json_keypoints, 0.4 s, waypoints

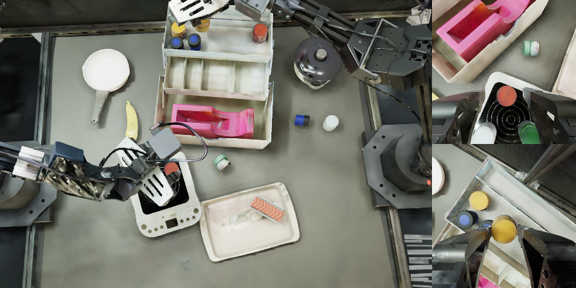R 308 8 216, 26 15 -95, 50 -86 0, 32. L 13 97 104, 35 -44 -83, -80 -61 -1, 49. Camera -185 -2 943, 27 -1 -96, -4 -100 0
{"right": {"points": [277.1, -10.4, 330.5, 294.8, 30.1, 215.9, 320.7, -14.5, 215.8]}, "left": {"points": [-28.3, 149.0, 203.3, -14.2, 75.8, 103.2, 40.4, 117.4, 104.0]}}

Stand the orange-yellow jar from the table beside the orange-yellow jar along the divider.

{"right": {"points": [282.5, -8.6, 325.7, 304.3, 30.3, 212.5, 324.6, -4.2, 211.7]}, "left": {"points": [-29.2, 148.8, 202.9, -14.4, 75.2, 103.0, 40.4, 118.0, 103.8]}}
